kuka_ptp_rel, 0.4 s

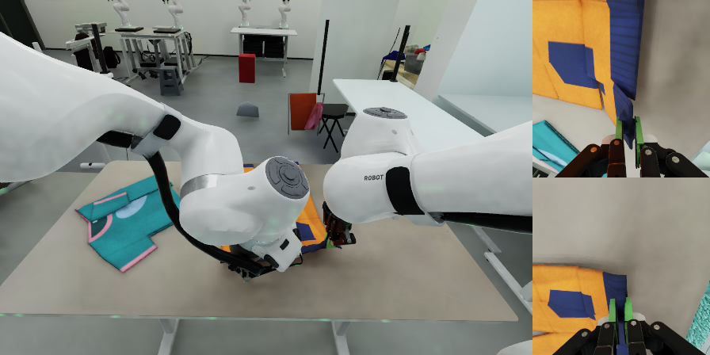R joints 5 -25 32 -155 23 135 102, 318 -170 78, 0 5 -100, -99 -16 -1, 12. L joints -51 -4 -10 -140 27 127 2, 279 60 58, 27 26 -93, -93 -17 -32, 12. Camera -76 6 578, 79 -3 -61, -1 -100 3

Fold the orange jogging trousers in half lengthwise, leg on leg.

R: PTP_REL {A1 0.34, A2 0.25, A3 0.19, A4 -0.99, A5 0.44, A6 1.03, A7 -0.06}
R: GRIP(0.2)
L: PTP_REL {A1 -0.16, A2 0.56, A3 -0.14, A4 -0.25, A5 -0.54, A6 0.52, A7 -0.11}
L: GRIP(0.1)
